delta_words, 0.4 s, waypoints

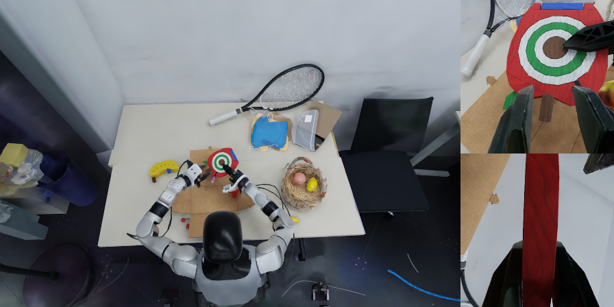R -33 1018 532, -70 -3 72, -28 -91 -31, 14. L -109 996 502, 69 33 64, 61 21 -77, 30. Camera 1174, -1 86 50, 100 1 0

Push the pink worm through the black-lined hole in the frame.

R right 1 tipaway 0 close 14 L left 8 down 34 away 16 tipnear 6 cw 9 tipleft 7 open 1
